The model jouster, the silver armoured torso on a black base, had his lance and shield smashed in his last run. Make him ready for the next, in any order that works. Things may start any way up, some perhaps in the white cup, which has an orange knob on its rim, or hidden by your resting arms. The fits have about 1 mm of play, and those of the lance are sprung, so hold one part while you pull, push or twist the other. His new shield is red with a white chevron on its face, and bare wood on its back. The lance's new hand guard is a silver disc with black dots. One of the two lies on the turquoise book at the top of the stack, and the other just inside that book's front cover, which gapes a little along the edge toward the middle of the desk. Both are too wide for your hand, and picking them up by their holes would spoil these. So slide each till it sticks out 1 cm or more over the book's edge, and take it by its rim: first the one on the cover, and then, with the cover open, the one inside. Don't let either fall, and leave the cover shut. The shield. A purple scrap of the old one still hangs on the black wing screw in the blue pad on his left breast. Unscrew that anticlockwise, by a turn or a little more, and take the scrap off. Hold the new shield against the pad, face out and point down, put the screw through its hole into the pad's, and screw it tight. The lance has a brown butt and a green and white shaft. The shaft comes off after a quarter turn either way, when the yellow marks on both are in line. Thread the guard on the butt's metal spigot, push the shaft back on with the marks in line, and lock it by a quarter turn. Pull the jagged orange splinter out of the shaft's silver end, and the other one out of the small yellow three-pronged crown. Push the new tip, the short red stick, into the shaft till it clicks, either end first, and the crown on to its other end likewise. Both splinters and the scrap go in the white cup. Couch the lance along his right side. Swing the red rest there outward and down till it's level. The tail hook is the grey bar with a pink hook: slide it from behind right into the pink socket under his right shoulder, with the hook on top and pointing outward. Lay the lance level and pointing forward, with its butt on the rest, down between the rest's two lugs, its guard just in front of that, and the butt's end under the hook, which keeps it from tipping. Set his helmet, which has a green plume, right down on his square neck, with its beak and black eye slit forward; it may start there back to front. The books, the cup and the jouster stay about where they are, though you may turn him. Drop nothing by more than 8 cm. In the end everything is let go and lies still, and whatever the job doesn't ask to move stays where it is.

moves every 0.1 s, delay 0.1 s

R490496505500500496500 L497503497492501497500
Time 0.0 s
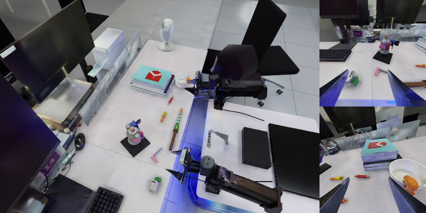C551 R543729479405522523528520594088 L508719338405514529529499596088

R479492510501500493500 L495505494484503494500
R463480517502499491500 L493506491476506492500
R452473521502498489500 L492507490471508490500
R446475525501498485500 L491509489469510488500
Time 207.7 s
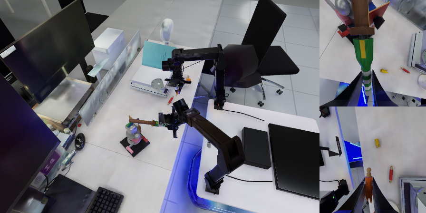C551 R527719453509591460412526539014 L505720390442579522501474596018

R511494561510476509490 L505492513479528514490
R512497561511474508490 L505494513478528514490
R512500562512473507490 L504494515478528514490
R512505561513470505490 L503495516479528514490
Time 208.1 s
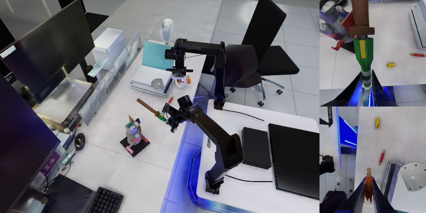C551 R530716475506596473402510515014 L507719395439576523538503592018

R513509561513468503490 L502496516479527514490
R513517558513466500490 L501498517479527515490
R512522556513465498490 L501500517478527515490
R512531547511464495490 L500501518478526515490
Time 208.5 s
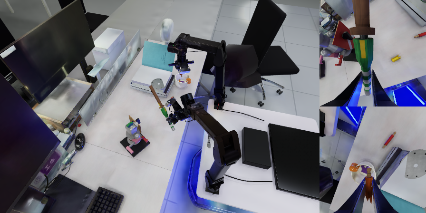C551 R534719497507599490402505478014 L508719401435572525564534569018

R512537540510465493490 L500504518477526515490
R510538528508472492490 L499506518478526515490
R508536521507479493490 L498507519478525515490
R505536513505487495490 L497510519478524514490
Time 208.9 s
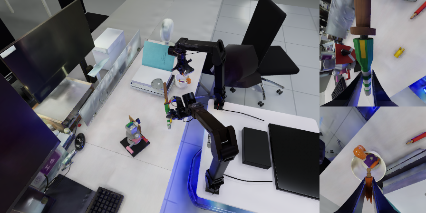C551 R538732508514599503418513445014 L508722407431568527573562531018

R503536510504493497490 L497512520478523514490
R502533507503497498490 L496511517482519512490
R502529506502498498490 L497509515485516510490
R502521505502499498490 L498504511491511508490
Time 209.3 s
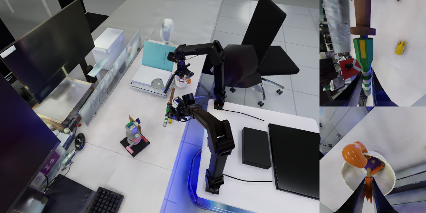C551 R538744510515599507423516438014 L507727413429565528566575493018

R503515505502500498490 L499502508494508505490
R503508504502500498490 L500499506498504503490
R504505503502500497490 L500498504
R505503503502500497490 L500497503
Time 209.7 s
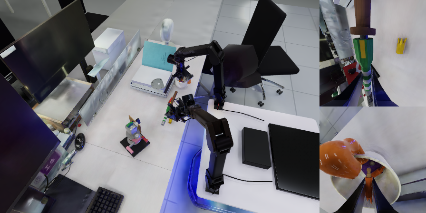C551 R538748511514599507424515437014 L506729415428563529560577480018

R505503503501500497490 L501497503
R505504502501500497490 L501498502
R505503502501500497490 L501498502
R504503502501500497490 L501498502
R504503502501500497490 L501498502
R504503502501500497490 L501497502
R505503502501500497490 L501498502
R505502502502500497490 L500498502
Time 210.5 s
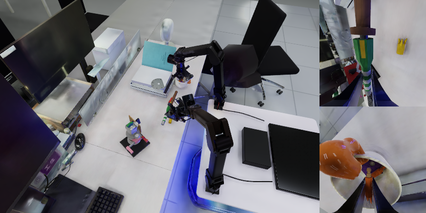C551 R538748511514599507424516437014 L507729416428563529560578480018

R504502502 L500498501
R504502502 L500498501
R503502501 L500498501
R503502501 L500498501
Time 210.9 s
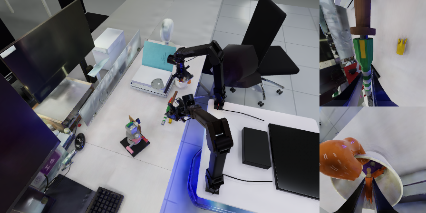C551 R538748511515599508424517437014 L507729416428563529560578480018

R503502502 L500498501
R504501502 L500498501
R504501502
R504502502
R504502502
R504502502
R504501502
R503501502
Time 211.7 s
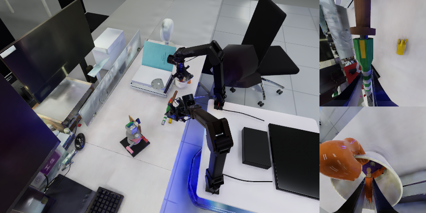C551 R538749511515598508424517437014 L507729416428563529560578481018

R502501501
R502501501
R502501501
R502501501
R503501501500501499514 L502502500502497499490
R503501501500501499511 L503503499505494498490
R502501501500500499508 L503504498504494498490
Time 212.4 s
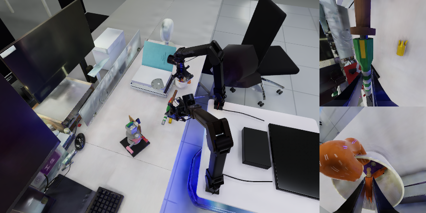C551 R539749511516598508424518437019 L507728416428562530560578484018

R502501500 L501505497502495499490
R502501500 L500505497
R502501500 L500505498
R502490500 L500504498
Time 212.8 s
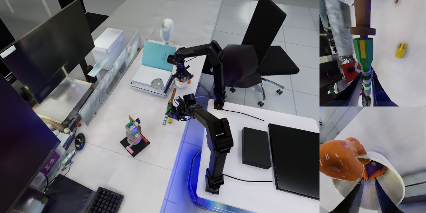C551 R539749511516598508424518437024 L507728416427562529562578491018

R502479500 L500504498
R501464497499502500500 L500504498
R501455493498504501500 L500504498
R496456475492512505500 L500504498
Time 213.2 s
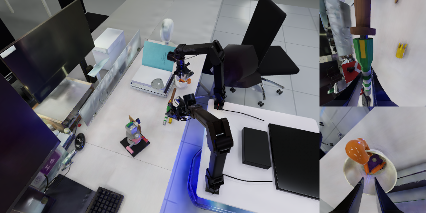C551 R538740511516598508424517438024 L507728416427562529562578491018

R491462459487518509500 L500503499
R487469449482523511500 L500502499
R485473446479526511500
R483478445477527508507
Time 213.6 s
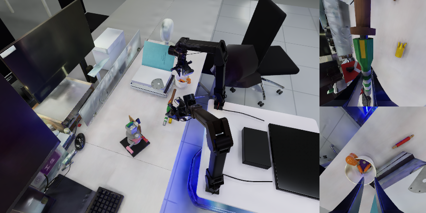C551 R534726498504599491411500454024 L508729416427562528562578490018

R482481444475526506507
R482486444474525503514
R482490443472525501510
R481496445471523498506
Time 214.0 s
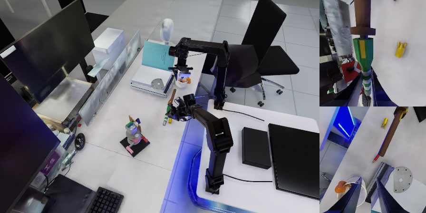C551 R528720478491593463402486487036 L507729416427562528562578490018

R480498446470522497500
R482502452473518496500
R483503457476515495500
R486503467481511496500
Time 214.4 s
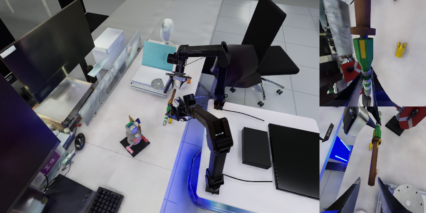C551 R523721462485579441401491513039 L507729416427562528562578490018

R488502474484508497500
R491502481487506498500
R492500485490504498500
R495498491493502499500
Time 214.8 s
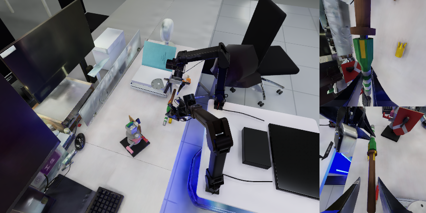C551 R520724452482568429403500525039 L507729416427562528562578490018

R497497495496501500500
R498497497497501501500
R498497497497500501500
R498497497497500501500
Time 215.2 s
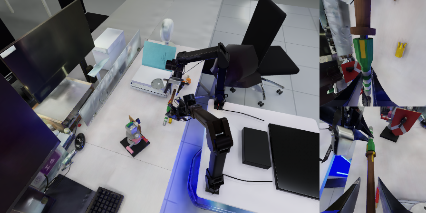C551 R519724451481566427404502527039 L507729416427562528562578490018

R498496496497500501500
R498496496497500501500
R498496497497500501500
R498496497497500502500
R498496497497500502500
R498496496
R499496496
R499496497
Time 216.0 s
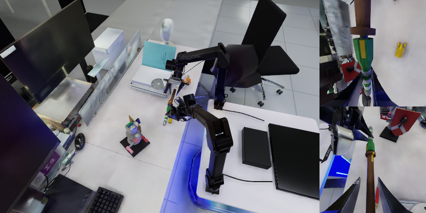C551 R519725451481566427404502527039 L507729416427562528562578490018

R499495497
R498495496
R498495496
R498495497
R498495497
R498495497
R499495497
R498495496
R498495496
R498495497
R498495497
R499495497
R496497490499499506500
R493500484500499510500
R492499487500500509500
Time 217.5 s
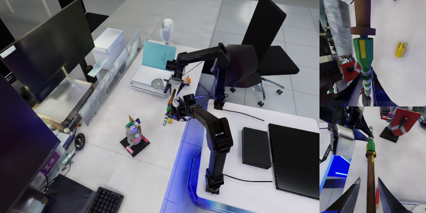C551 R519725450480566427404501527039 L507729416427562528562578490018

R492500490500501508500
R493501491501500507500
R494501492501500506500
R494501492500500504500
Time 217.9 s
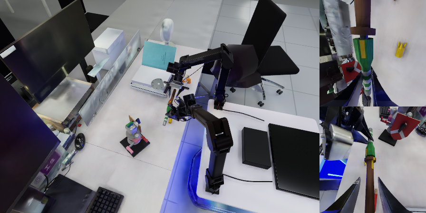C551 R517726445474565429404490526039 L507729416427562528562578490018

R495501493
R495501493
R496501494
R496501494
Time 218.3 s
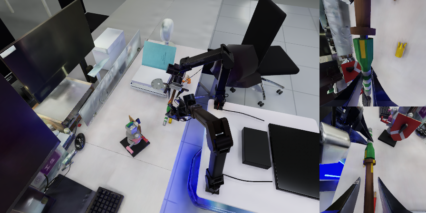C551 R516728443473565429404488526039 L507729416427562528562578490018

R496502495
R497501496
R497500498
R498498498499500502461
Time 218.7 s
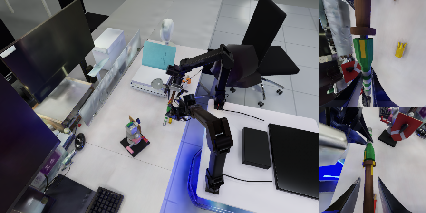C551 R516728442473565429404488526039 L507729416427562528562578490018

R498498498499500502461
R498498498499500502474
R498497499499500501483
R498497499499500501483
